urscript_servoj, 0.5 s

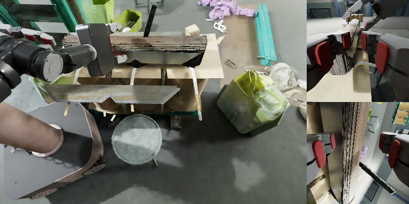R joints -62 107 -143 46 25 -23 65, 583 63 687, 44 67 -60, 19 58 79, 106. L joints -31 -98 132 -95 -9 -34 48, 330 135 720, 92 -35 -20, -37 -93 -6, 28. Camera 502 -482 1174, 16 42 -89, 90 -42 -3
servoj([-1.0890, 1.8626, -2.4907, 0.7990, 0.4341, -0.4032, 1.1258]) # right
rq_move(0) # right
servoj([-0.5390, -1.7180, 2.3049, -1.6567, -0.1608, -0.5962, 0.8442]) # left
rq_move(187) # left

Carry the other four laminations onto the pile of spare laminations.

rq_move(1) # right
rq_move(178) # left
